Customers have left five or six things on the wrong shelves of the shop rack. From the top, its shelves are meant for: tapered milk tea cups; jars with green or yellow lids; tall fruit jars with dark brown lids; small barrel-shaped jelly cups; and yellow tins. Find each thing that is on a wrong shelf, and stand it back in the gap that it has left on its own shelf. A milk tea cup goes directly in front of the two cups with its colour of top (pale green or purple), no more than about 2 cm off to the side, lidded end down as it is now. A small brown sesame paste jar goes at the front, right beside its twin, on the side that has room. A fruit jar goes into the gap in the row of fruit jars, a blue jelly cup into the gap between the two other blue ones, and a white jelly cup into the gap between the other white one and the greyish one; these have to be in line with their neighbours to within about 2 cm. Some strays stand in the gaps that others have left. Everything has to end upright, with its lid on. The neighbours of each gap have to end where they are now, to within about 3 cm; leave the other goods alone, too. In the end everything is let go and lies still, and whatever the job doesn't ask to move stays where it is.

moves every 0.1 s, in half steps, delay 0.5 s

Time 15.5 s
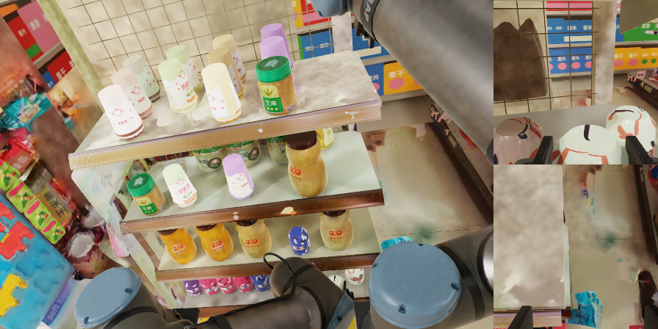C539 R553576415504588547600498494088 L509782419522516596597500478061

L500512518498492500490
L499508512498494500490
L499506512
L499506512500496500490
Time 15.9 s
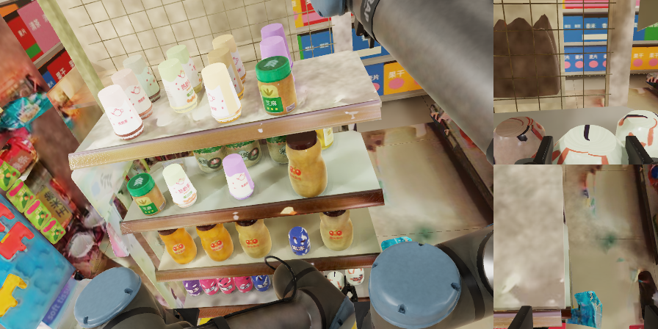C539 R553576415504588547600498494088 L509784424511517598599500489061

L501508516
L501508514
L499506512500498500490
L499504510
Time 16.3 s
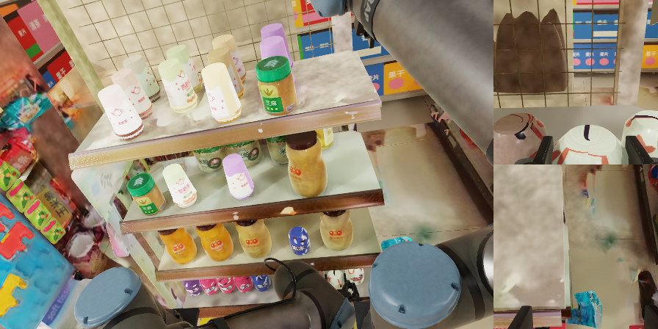C539 R553576415504588547600498494088 L509785426507517598600500493061

L499502510
L499502510
L501502510
L501502508
